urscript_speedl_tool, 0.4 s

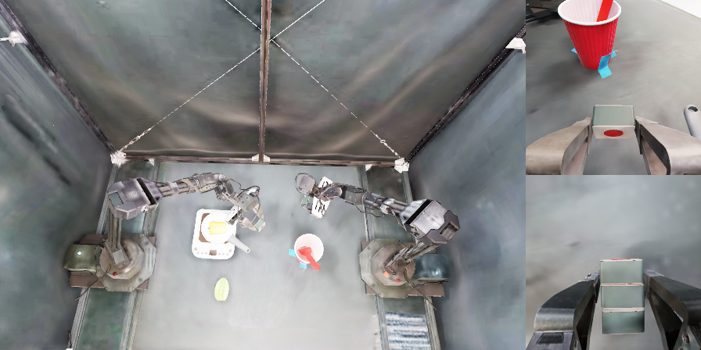R 197 1185 453, -44 88 17, 37 1 93, 36. L 12 1144 350, 65 54 -54, -63 -1 -78, 36. Camera 1234, 2 90 43, 100 -2 0

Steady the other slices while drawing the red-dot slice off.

speedl(in_tool([-0.020, 0.001, 0.037, -0.01, 0.01, 0.00]), a=5) # right
rq_move(173) # right
speedl(in_tool([0.009, 0.029, 0.087, -0.56, -0.01, 0.35]), a=5) # left
rq_move(175) # left
